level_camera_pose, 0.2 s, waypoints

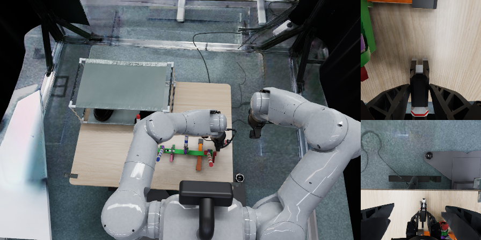R 304 1087 413, 1 100 -1, -6 0 -100, 64. L 202 1265 407, 26 96 -2, 7 0 100, 22. Camera 1304, 0 92 38, 100 0 0
R576772353501600499494500400064 L550816352526596498507500600022

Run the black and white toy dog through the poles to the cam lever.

R576772353501600500494500400065 L550816352526597498507500600035
